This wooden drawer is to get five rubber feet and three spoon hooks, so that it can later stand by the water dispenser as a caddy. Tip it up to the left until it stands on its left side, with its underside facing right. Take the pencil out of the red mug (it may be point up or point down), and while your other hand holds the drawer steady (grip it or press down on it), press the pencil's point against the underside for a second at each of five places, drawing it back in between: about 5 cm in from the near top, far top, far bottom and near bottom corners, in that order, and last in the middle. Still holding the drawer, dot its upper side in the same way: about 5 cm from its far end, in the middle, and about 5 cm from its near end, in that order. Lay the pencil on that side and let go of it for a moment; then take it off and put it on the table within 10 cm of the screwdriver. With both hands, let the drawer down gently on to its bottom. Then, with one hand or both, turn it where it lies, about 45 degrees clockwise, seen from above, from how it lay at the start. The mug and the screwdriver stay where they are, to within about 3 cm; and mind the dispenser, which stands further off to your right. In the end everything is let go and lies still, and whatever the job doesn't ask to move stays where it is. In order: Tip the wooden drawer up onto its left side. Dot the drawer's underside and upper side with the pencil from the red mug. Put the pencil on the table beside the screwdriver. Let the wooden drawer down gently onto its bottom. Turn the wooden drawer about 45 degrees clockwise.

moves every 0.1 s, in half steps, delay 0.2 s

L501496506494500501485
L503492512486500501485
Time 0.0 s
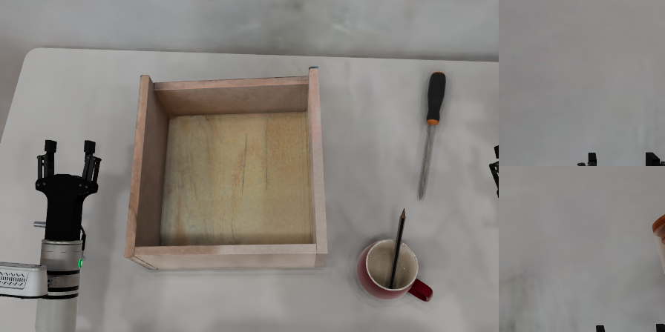C569 R582674321489481598598513514060e579641223 L417667325507475597599489490059e426643219

L504486518470498504491
L504480528457496507500
L513470534445496510500
L522472534437496511500e388448481
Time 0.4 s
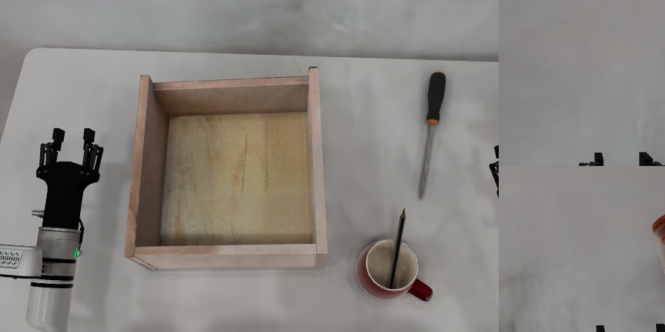C569 R582674321489481598598513514060e579641223 L420663330508494599599489491045e423641207

L549482528439498513500e378444542
L561498509454502506500e413458553
L579494508453502512500e441466605
L600504507449498511500
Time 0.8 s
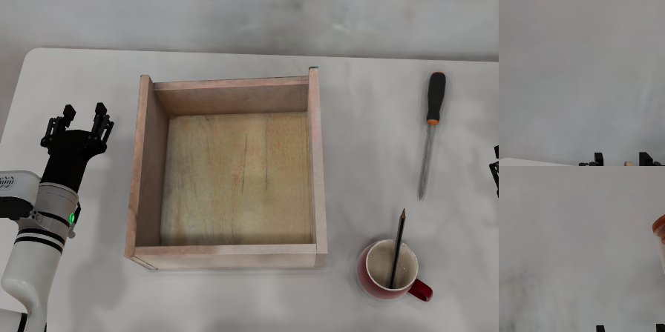C569 R582674321489481598598513514060e579641223 L428660336507530595599491496045e410635209

L638500505453502508500
L645506498458504505500
L642506494462504504500
L638510487470502502500
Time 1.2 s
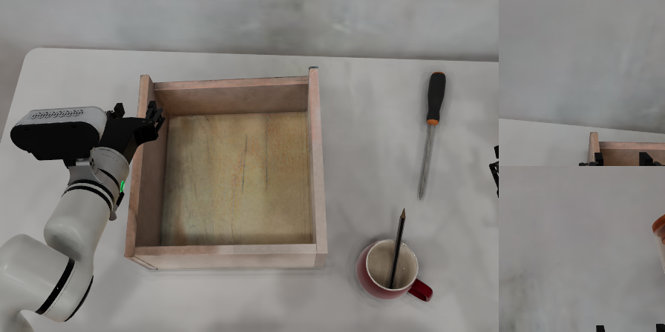C569 R582674321489481598598513514060e579641223 L453664336502565576600497500045e416631239

L641510482476502503500
L640514474480502502500
L639512472486502501500
L635522469486502501500e598462538
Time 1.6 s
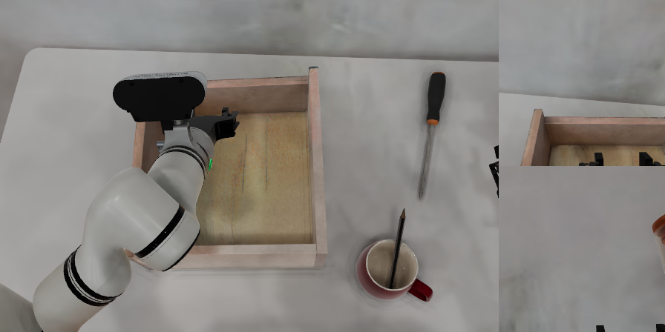C569 R582674321489481598598513514060e579641223 L477666332500576565600499501045e435627256

L632528468486502503500e595454533
L607538473493504504500
L591550475
L555544480
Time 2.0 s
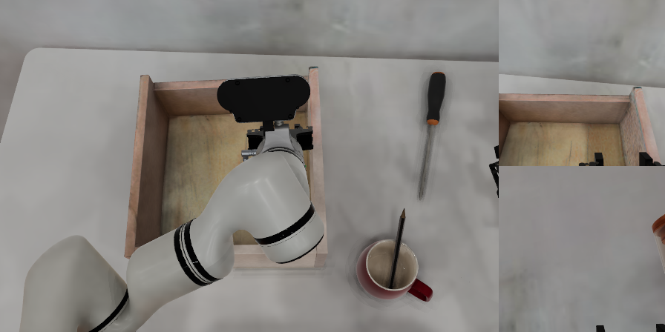C569 R582674321489481598598513514060e579641223 L502672327500581558600500501045e453622262

L536528486e516484507
L515514495e503482514
hold
L499498504
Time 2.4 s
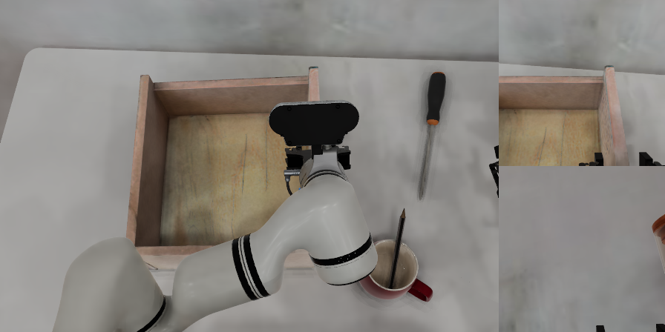C569 R582674321489481598598513514060e579641223 L510679323500582558600500500045e460620261

hold
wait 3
L500506500
L500512500
L500514498
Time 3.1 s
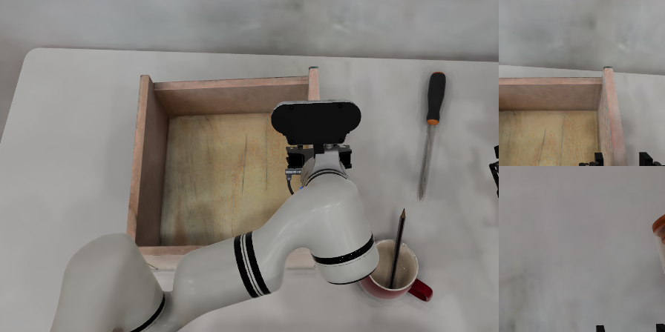C569 R582674321489481598598513514060e579641223 L510680324500581558600500500045e460619262

L500516498e491482516
L500516498e490476521
L497508507
L499510504
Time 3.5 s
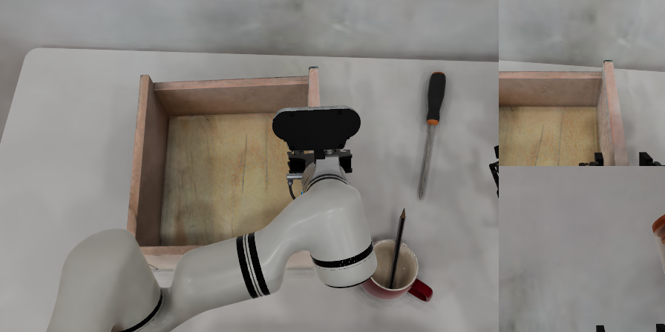C569 R582674321489481598598513514060e579641223 L510683323500582558600500500045e459618263

L500514500
L502514498e496484511
L500514498e497478515
L499508504
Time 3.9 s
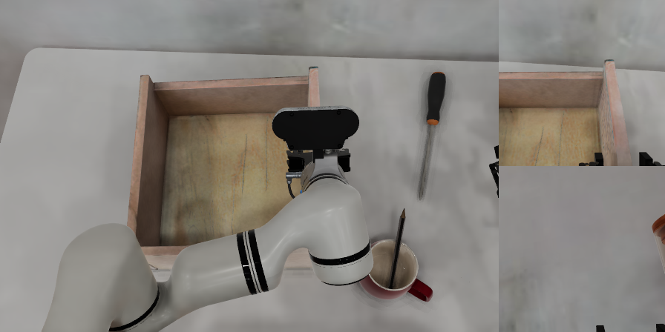C569 R582674321489481598598513514060e579641223 L510685323500582558600500500045e459617264

L498510502
L500510498
L502510498e500486508
L500510498e501480512
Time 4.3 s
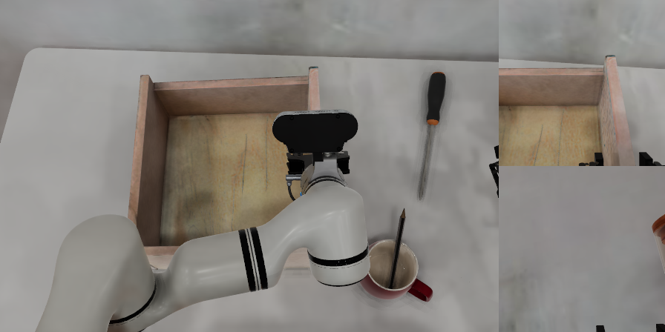C569 R582674321489481598598513514060e579641223 L510687324500581558600500500045e459614266

L501504504
L500500500
L500500500
hold
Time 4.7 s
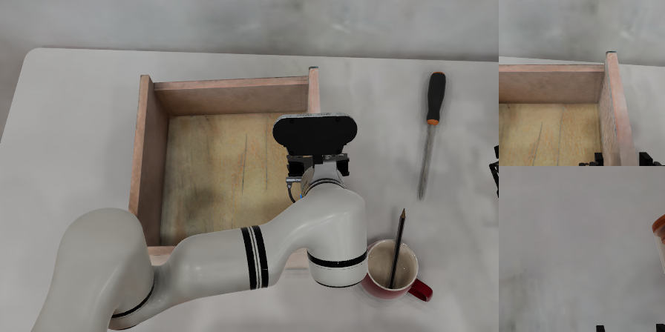C569 R582674321489481598598513514060e579641223 L510688324500581558600500500045e459613267

hold
L500498500500500500460
L500494500500500500460
L500494500500500500470
L498496500500500502485
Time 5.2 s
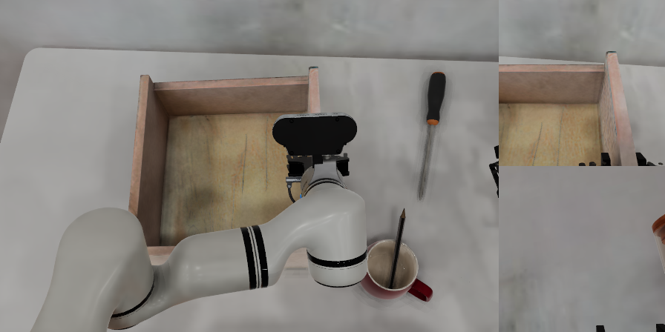C569 R582674321489481598598513514060e579641223 L510688324500582558600500500016e459612267

L498496500500500502485
L498496502500500500485
L498496502
L498496502
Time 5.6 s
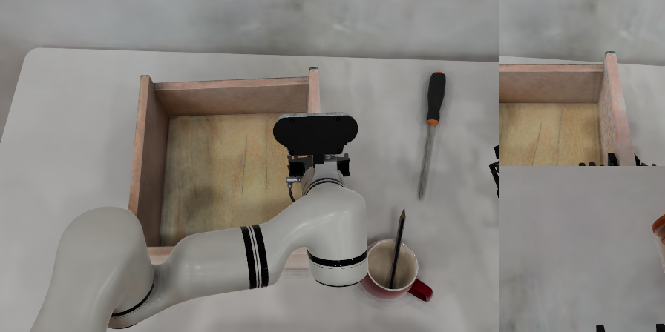C569 R582674321489481598598513514060e579641223 L510688324500582557600500500016e459612267

L498496502
L498496502
L498498502
hold
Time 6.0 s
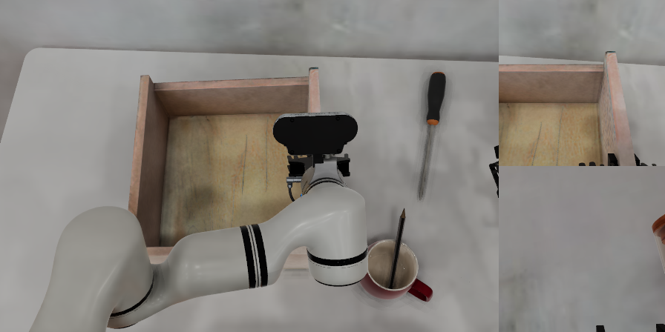C569 R582674321489481598598513514060e579641223 L510688324500582557600500500016e459612267

hold
L495490503502500498490
L492480502501500494490
L482462504501500487490
L474450503502498481490
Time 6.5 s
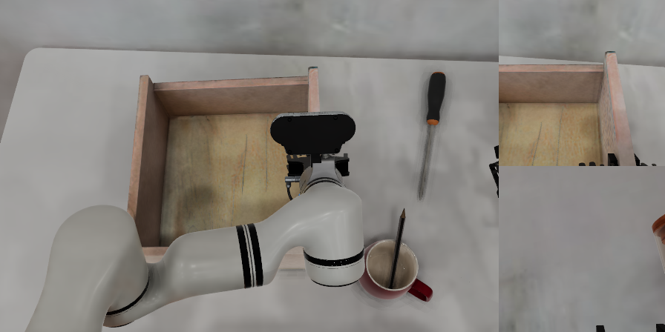C569 R582674321489481598598513514060e579641223 L510686324502582557600498500016e454612268

L462434506500498473490e399480517
L454424506500498469490e383478509
L440418507501498465490
L432416506502500461490
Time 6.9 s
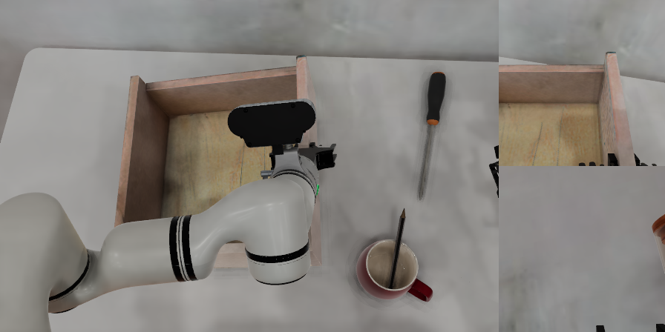C569 R582674321489481598598513514060e579641223 L503673323516580557598481500016e437609269

L421416505501500459490
L413416504501498457490
L405424504499498457490
L401428505499498457490
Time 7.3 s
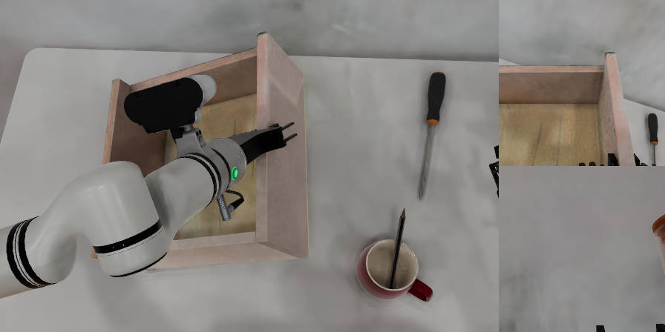C569 R582674321489481598598513514060e579641223 L488656324539572557588453499016e409606259

L399438505501496457490
L397444508501494457490
L403454506498494460490
L409462507496492462490
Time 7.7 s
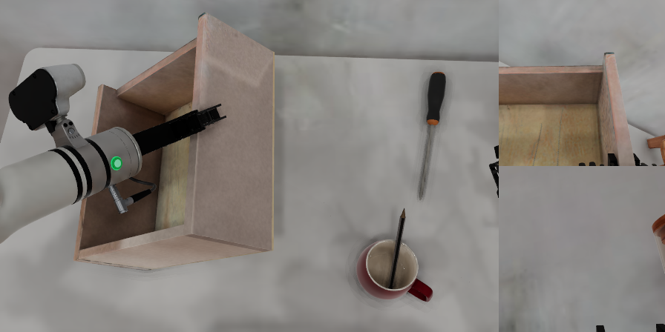C569 R582674321489481598598513514060e579641223 L469644323558559556572431497016e388601238

L426462508497492466490
L438460507498494470490
L458450505499496476490
L471438508501496477490
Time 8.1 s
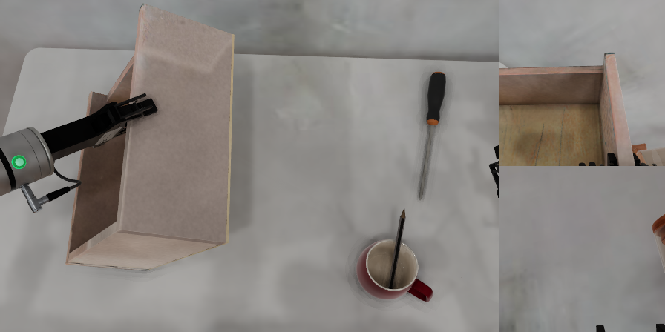C569 R582674321489481598598513514060e580641221 L451639323568548556557418501017e384603225

R494498489496500501481 L490436508504496479490
R487498478494498499481 L500440508506496478490
R480496447485498499489 L518452500504498481490
R468494429479498496500 L532460495504498481490
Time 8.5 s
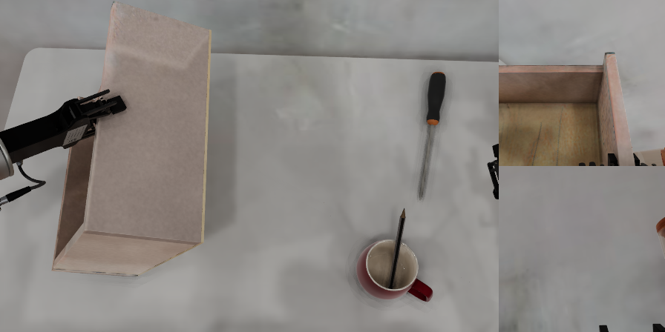C569 R579673318488484598598513514043e585639210 L447634322571544556551414502016e385605223

R454494408473496500500 L547462490506498480490
R448500399471496498500 L553462491506496480490
R432512402471496498500 L561464489504496483490
R426522412471498498500e481458412 L565468486505498485490
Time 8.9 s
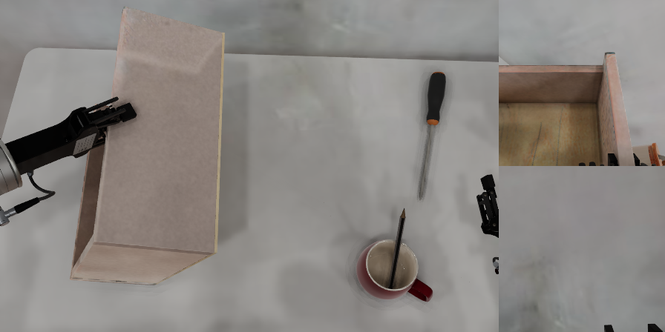C569 R569672303485500599598513515042e589633189 L454633318573539555546411502016e385607220

R419532425475498499500e466474436 L564468484505498487490
R419538436480498500500 L561468489505496485490
R426534450484498501500 L556474492505498487490
R439526464488500503500 L550480495505496487490
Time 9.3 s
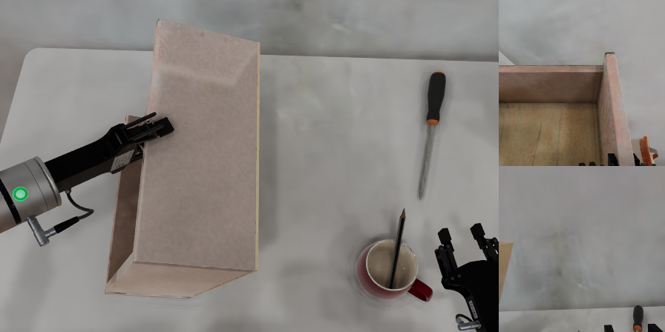C569 R552678287482518597598513516042e584627173 L466633312575537555543410502016e386609217

R462518477492500500500 L537482500506496489490
R474512485 L528478506506496489490
R491502494 L513472514506496489490
R496502499 L507466515506496489490
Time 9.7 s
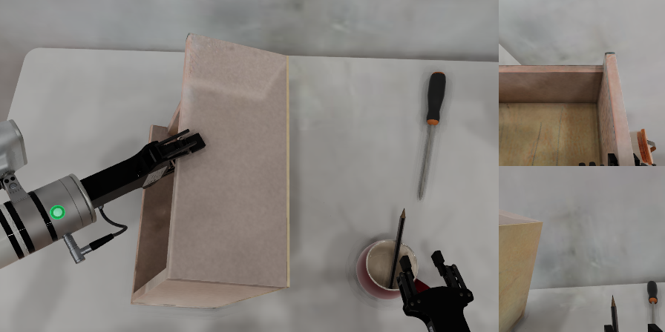C569 R543682281481524595598515515042e578626169 L473636309576536554542409501016e386611217

R500500500 L505466513504494489490e498496502
L507466513504496489490
L507466513504496489490
L505466513504496489490
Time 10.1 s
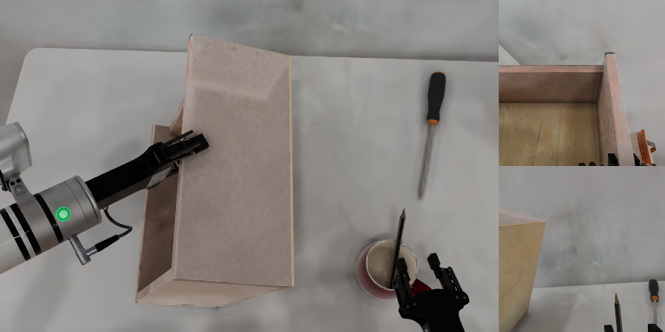C569 R543682281481524595598515515042e577626168 L473636309576536555542409501016e387611217

L506472509503498493490
L503484505
L502492502
L500496502
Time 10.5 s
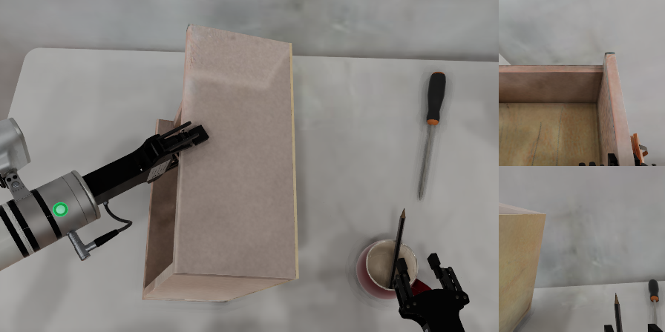C569 R543682281481524595598515515042e577626168 L474633311576532556539408500016e387611217

hold
hold
hold
hold
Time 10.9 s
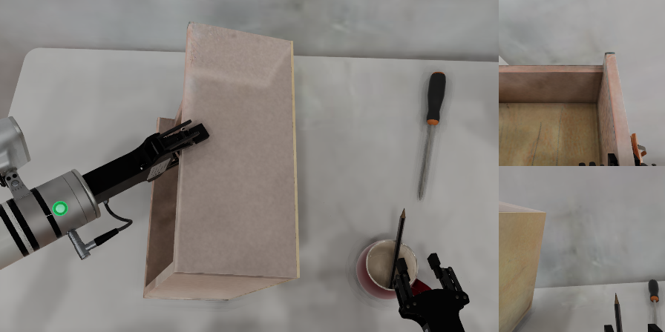C569 R543682281481524595598515515042e577626169 L474632311576532556538408500016e387611217

hold
R500502502 L500506500
R499502506 L500512500
R497506515 L500520500
R496510519 L498528498
R495514524 L498526498
R493516526 L499522496
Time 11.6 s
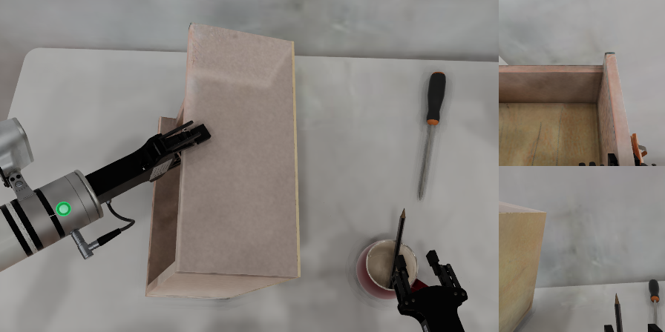C569 R542684283482524595598515515042e576628170 L474635311576531557538408499016e388613217

R494514528 L492516493499500496490
R494512528 L480512494498500492490
R495508524 L456508497496500482490
R494506518 L438510495497502476490
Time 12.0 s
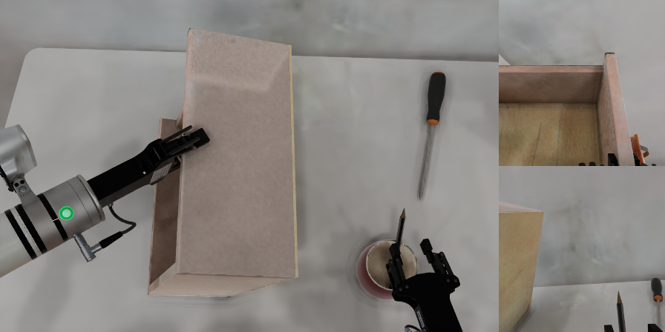C569 R541687288482524595598514515042e575631174 L472637312577529557536407499016e390617214

R495506515 L421516494496500470490
R497506515 L418520489497502466490
R497504517 L432520486497504468490
R497504517 L444520485496504470490
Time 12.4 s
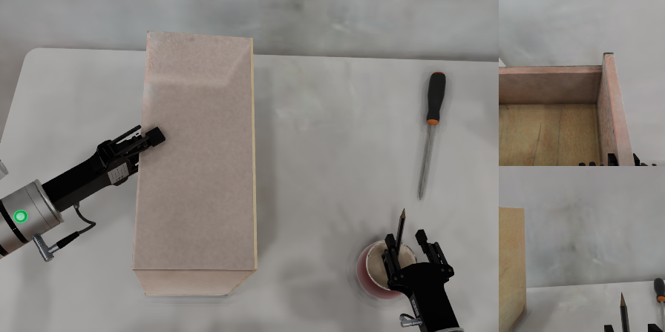C569 R541688291482524595598515515042e574634176 L455639313580514558518402499016e395623213

R497504515 L458518486497506476490
R497504513 L470516486498506482490
R498502509 L486512484499506488490
R497502507 L495508485498506492490
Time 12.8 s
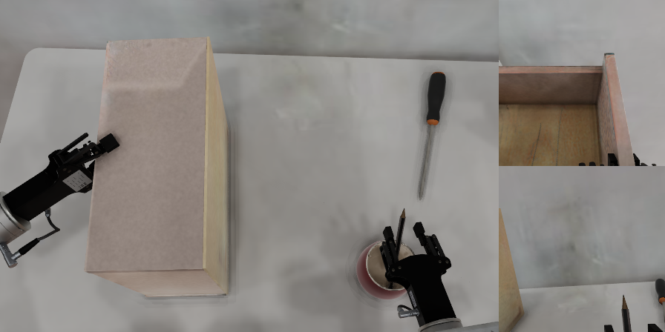C569 R540689294481524595598515515042e574635179 L443642313581501559501400500016e398626218

R499502504e510502508 L505506485499506496490
Re511500506 L509504484500506498490
L509504484
L509504484
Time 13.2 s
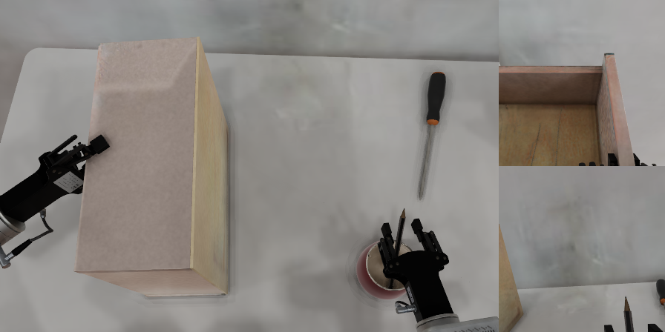C569 R540689295482524595598515515042e574636180 L441643313581499559499400499016e398626220

L509504484
L509504484
L509504484
L509504484
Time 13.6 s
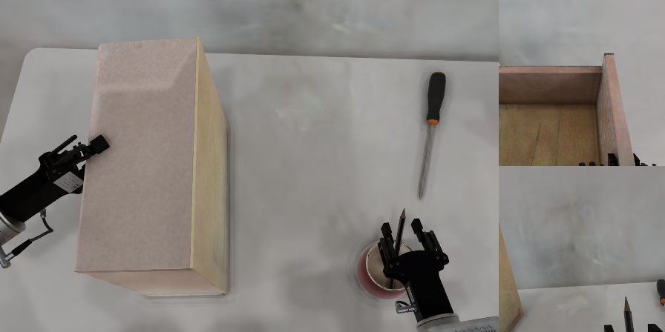C569 R540689295482524595598515515042e574636180 L441643313581499559499400499016e398626221

R500500500498500500460 L506504489
R500500500498500500460 L501504494
R503490505500500500472 L502504491
R502486510500500500492 L504504489
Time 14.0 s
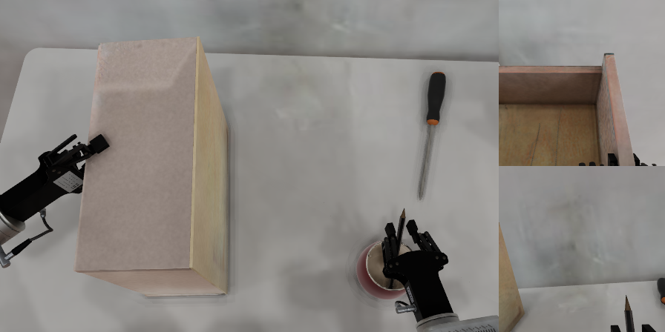C569 R539689295481524595598515515008e575635180 L441643314581498558498400499016e398626221

R503468522500500500494 L503504487
R503454532500500500494 L503504487
R502442540500502502494 L505504487
R500444539 L505504487
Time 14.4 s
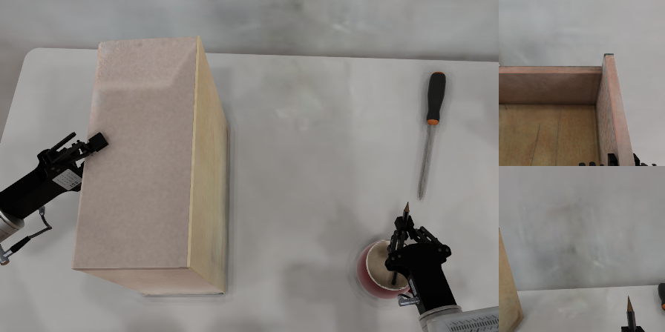C569 R540683299481524595598514516006e573635179 L441643314581498558498400499016e398626222

R499432543 L505504487
R500422547 L505504487
R482418541505488493494 L505504487
R465424530508476480494 L505504487
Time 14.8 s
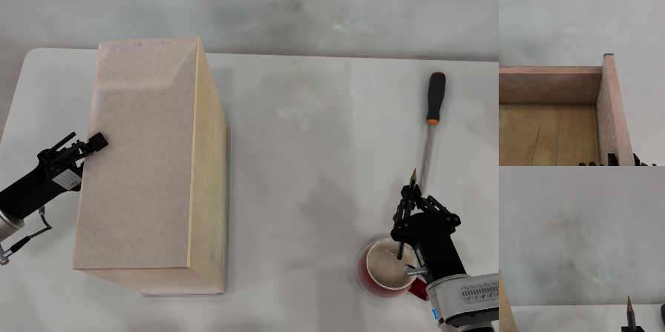C569 R541670308482525595598514515006e569636179 L441643314581498558498400499016e398626223

R444452506511462467494 L505504487
R431476484516454460494 L505504487
R426492469519452455494 L505504487
R425490467521454455494 L505504487
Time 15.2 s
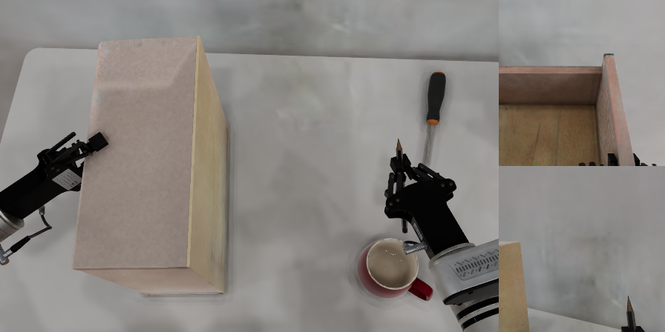C569 R531660310464523590592492539006e574637184 L441643314581498558498400499016e398626223

R425494465523456454494 L505504487
R423492463527456455494 L505504487
R421494464530456457494 L505504487
R421494464530458459494 L505504487
